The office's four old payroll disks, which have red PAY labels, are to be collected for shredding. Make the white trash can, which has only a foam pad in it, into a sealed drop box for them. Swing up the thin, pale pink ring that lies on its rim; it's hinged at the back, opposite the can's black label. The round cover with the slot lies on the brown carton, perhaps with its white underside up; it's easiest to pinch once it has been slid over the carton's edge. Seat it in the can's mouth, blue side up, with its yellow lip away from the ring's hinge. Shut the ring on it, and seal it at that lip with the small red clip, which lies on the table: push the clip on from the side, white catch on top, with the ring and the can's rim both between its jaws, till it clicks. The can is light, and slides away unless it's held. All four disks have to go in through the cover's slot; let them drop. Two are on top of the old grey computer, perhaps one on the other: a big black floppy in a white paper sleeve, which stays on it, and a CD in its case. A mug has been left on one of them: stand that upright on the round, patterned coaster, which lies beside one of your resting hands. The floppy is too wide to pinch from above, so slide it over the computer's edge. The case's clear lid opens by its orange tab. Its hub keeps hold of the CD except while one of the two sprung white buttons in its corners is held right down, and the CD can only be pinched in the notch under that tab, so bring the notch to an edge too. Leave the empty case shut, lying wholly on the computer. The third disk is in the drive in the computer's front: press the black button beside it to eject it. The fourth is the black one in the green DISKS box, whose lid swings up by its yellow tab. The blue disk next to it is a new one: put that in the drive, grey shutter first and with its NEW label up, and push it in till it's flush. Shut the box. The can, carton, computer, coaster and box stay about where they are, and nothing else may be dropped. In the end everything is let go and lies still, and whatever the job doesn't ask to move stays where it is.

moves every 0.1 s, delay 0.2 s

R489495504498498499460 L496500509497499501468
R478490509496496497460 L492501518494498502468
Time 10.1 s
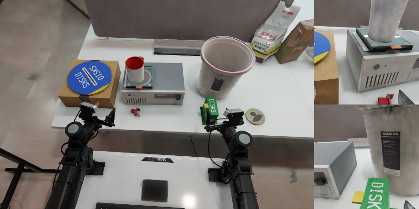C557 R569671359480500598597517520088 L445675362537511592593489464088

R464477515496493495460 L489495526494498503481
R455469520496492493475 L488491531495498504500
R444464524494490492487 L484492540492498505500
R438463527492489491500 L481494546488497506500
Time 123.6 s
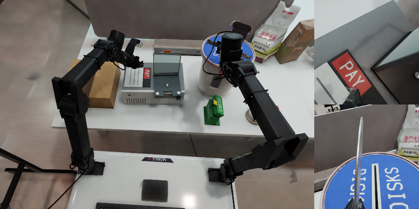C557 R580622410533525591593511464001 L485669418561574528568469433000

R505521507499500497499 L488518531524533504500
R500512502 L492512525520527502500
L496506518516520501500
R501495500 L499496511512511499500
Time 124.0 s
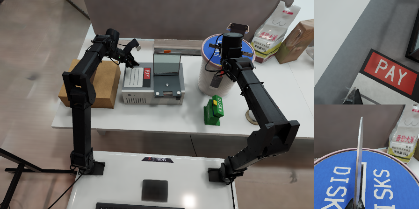C557 R585631416536530589593497463001 L480679428566573517536490407000

R501497500 L502490507508505499500
L503488507506502498500
L502489506505501498500
L502490506505500498500
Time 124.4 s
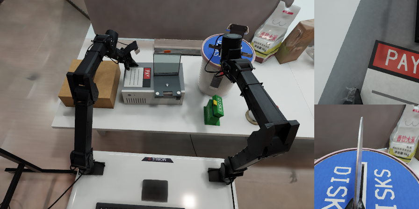C557 R584631416536529589593498463001 L478682430567573514524497403000

L502490507505500498500
L502491506505500499500
L501491503503500499500
L501494502
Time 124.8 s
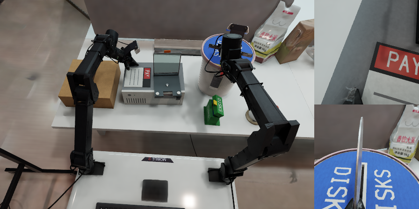C557 R584630416536528589593498463001 L479682430568572514523498403000

L501496500
L500499500
hold
hold
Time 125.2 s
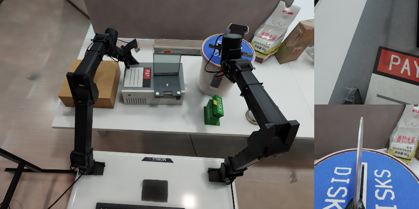C557 R584630416536528589593499463001 L479679432568571517523501403000

hold
hold
R501502499
R502505499
R501507500
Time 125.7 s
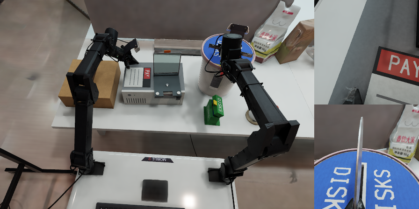C557 R585631416536528589593498463001 L479679431568571517523501403000

R500507501
R499505501
R499504501
R499505500
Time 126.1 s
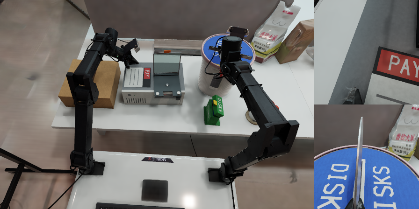C557 R585633415536529589593498463001 L479679431568571517523501403000

R499505500
R499505501
R499506501
R499506500
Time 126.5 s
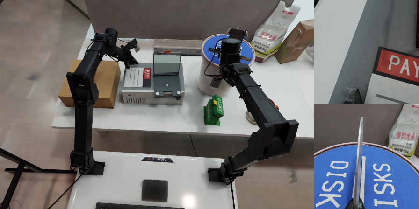C557 R585635415536528589593498463001 L479679431568571517523501403000

R499505500
R499505501
R499505501
R499506501
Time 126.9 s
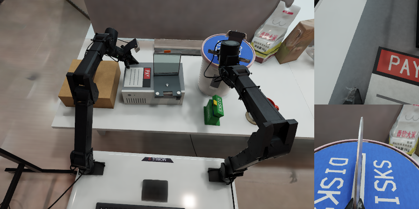C557 R585638415536528589593498463001 L479679431568571517523501403000

R499507501
R499505501
R499502501
hold
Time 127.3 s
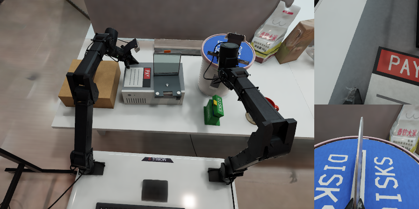C557 R585640415536528589593499463001 L479679431568571517523501403000

hold
R499501500
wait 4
R499501500499500499521 L501507499501504500500
R499501500499500499521 L501514499501508500500
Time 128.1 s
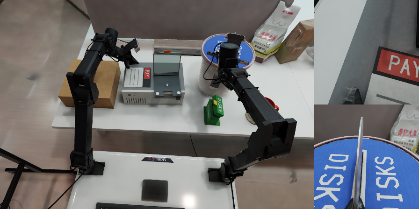C557 R585640415536528589593499463001 L479679431568571517523501403000

R497490493500500500515 L501516499500509500500
R494479486 L500514498500508500500
R477479487500503512500 L500510498500504500500
R462488493500505525500 L499510499
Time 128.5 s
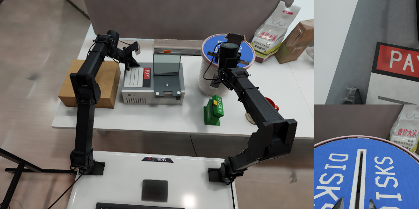C557 R585638414536528589593498463021 L480684431570571511515501401000

R451503498498505534500 L498510500
R449511500497506538500 L498510499500500504500
R448510501497507539513 L497510494500504504500
R447508501498507539513 L497510488499508505500
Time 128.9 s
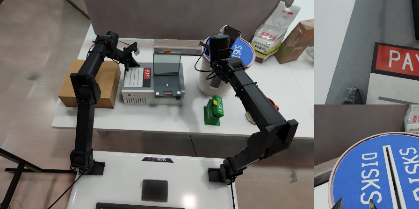C557 R569633413529536589588527460021 L480684431573568510512501401000

R446508502498507540507 L498510482498509505500
R446508503498507540500 L498510479497509504500
R444510506497508538500 L497510479497509504500
R442510508495509537500 L497510477497510505500
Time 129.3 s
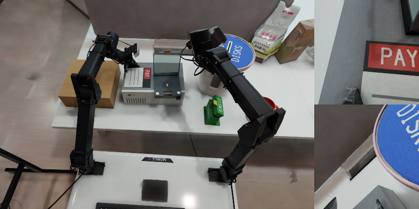C557 R549635415515547587561565455033 L481684428573568505504504400000

R444512511493509532500 L497510475497511505500
R449514512492509528500 L497510473497511505500
R463513509493507520500 L496510472497510505500
R474511505494505514500 L496510474498510506500
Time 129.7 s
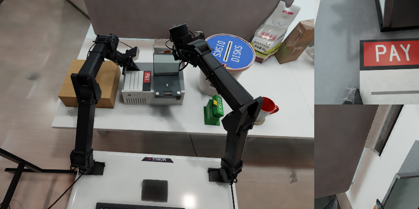C557 R526639420502553585522583448033 L481684421574567496491504400000

R488506501496503507500 L496510483498506506500
R496504499498501502500 L496510489498503506500
R500504498 L495510493498501506500
R500503499 L495510495498501506500
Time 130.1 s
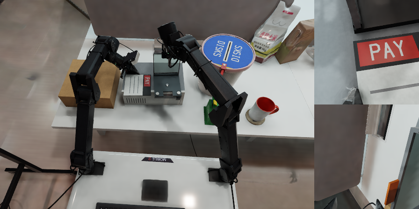C557 R516642422497556583505583444033 L481684415573567490483504402000

R500503499 L495510496498501506500
R500503499 L495510496498501506500
R501503499 L496509497498501505500
R501502499 L496508497498500504500
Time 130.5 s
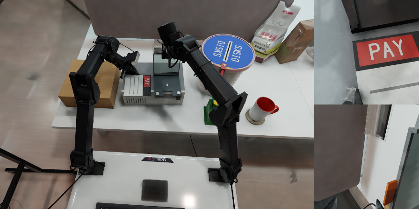C557 R516642422497557582505582443033 L481684414572568489482504402000

L496508497498500503500
L496508498498500504500
L496507498498500504500
L496508498498500504500
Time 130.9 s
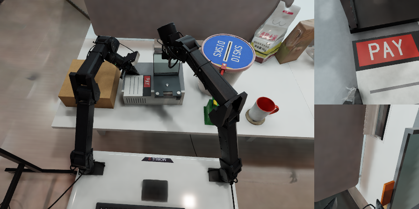C557 R516643422497557582506582443033 L481684414573568489481504402000

L497508498498500503500
L497507498498500503500
R500509498 L497500501498498503500
R500519497 L497492504498496503500
R499521492501501501487 L496482503499494502500
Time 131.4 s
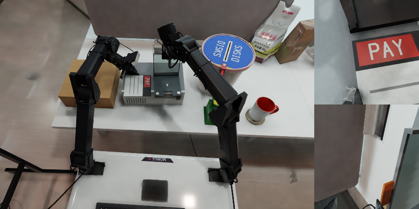C557 R517644421498558582506582442033 L481684414572568489481503402000

R499518488502501501487 L496472502500493500500
R501510473505501502492 L495469500501488496500
R503508460505501502500 L495468497501485491500
R503518454503501500491 L492468499503480489524
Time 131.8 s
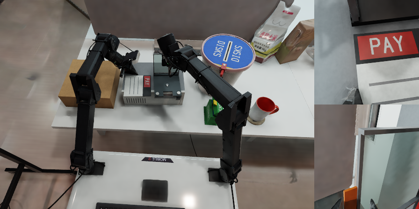C557 R517652417498557582505582443022 L478683413567574490488497401000

R502526456503501500492 L490469498503476487524
R502530462505501501495 L488464495503471485517
R502530467507501502500 L486460494503468483500
R501525477509502502500 L484458493502467483500
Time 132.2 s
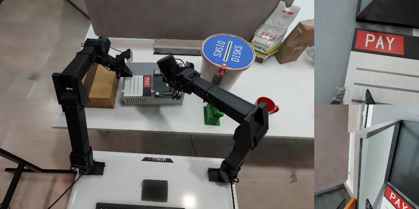C557 R518660399498554584506584446014 L472677409570571507515494401022

R500520485511502503500 L482458492502466483500
R501511493511502503487 L481460491501466484500
R500504497509501502487 L479460491501466485500
R500501499508501501500 L479461490501466485500
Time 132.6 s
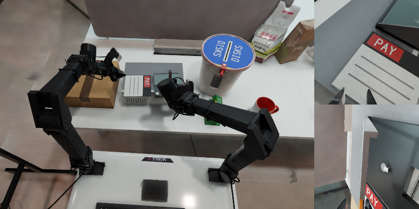C557 R518671389497547588505588454009 L463668404569563537556487418023

R500502498508501501500 L478461489501466486500
R501502498508501501500 L478463489501467486500
R500502498507501501497 L479465488502468486500
R500500499505501501497 L484470491502476488500
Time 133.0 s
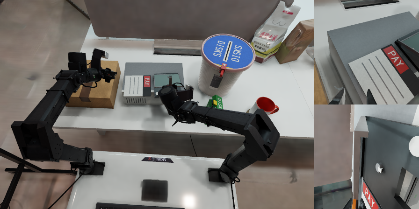C557 R518673388497539592504592461004 L451659398552557563585476452023

R500498501503501501497 L490473494503483491500
R500499510504501501497 L497481498503492494500
R500500519505501501497 L502485500503498496500
R500501526506500501497 L504488502504501496500
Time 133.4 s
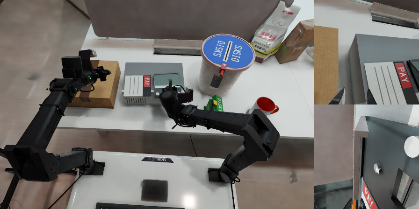C557 R518674388497535594504594465004 L443653395534555576593468481023

R500502529507500501497 L505487502505502497500
R498501527507500501497 L505485503505503497500
R498501523506499501497 L505484503506503497500
R498499514504499501497 L505486503505503498500
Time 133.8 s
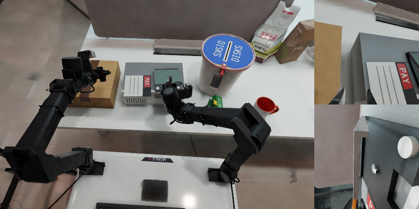C557 R519676397498529596504596471004 L443654394533556576593467484023

R498497506 L503491502503502499500
R498501501501500500514 L502496501
R498506499501500500514
R499511498501500500510
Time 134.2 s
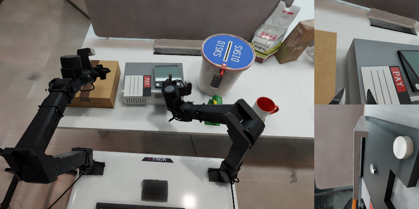C557 R519677401497527596503596474005 L444650395536552578592466481023

R500516496
R500516496
R500514497
R500508498
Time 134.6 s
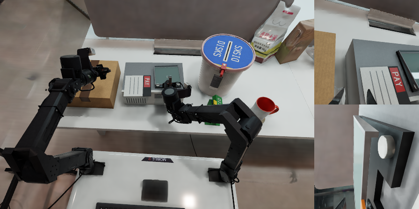C557 R519681400497526596503596474016 L444650395536551578592465480023

R500503499
hold
hold
hold
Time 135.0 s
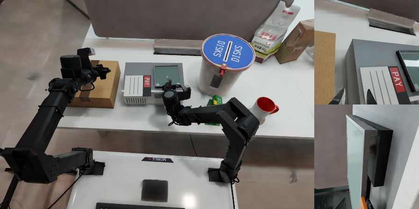C557 R519683399497526597503597474016 L444650395536551578592465480023

hold
hold
hold
hold
